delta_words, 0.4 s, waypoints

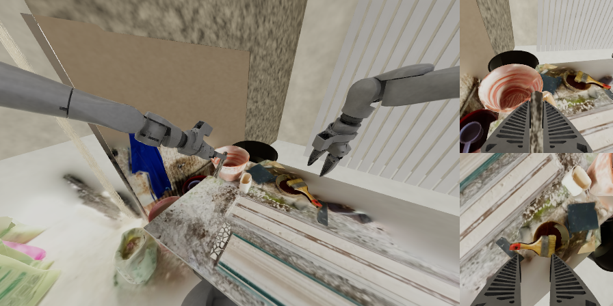R 394 382 467, 0 99 17, -34 -16 93, 60. L -34 363 533, 53 65 54, 74 -5 -67, 24. Base. Camera 638, 0 54 84, 100 -1 0

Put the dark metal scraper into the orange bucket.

R close 1 L right 37 up 25 away 131 tipaway 6 ccw 2 tipright 3 close 4 B500500500
